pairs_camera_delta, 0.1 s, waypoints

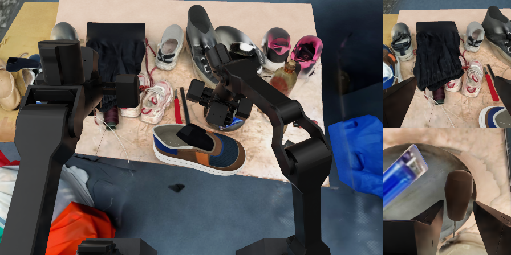R 67 -61 894, -17 26 95, -94 -34 -8, 32. L -195 -99 621, -1 -40 92, 100 3 2, 85. Camera 803, 2 -45 -89

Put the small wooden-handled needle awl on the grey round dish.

R: position x=+1 y=+0 z=+0 rotation rx=-0.1 ry=+0.1 rz=+0.1 grip=+2 | L: position x=-1 y=+0 z=-1 rotation rx=+0.1 ry=-0.1 rz=-0.1
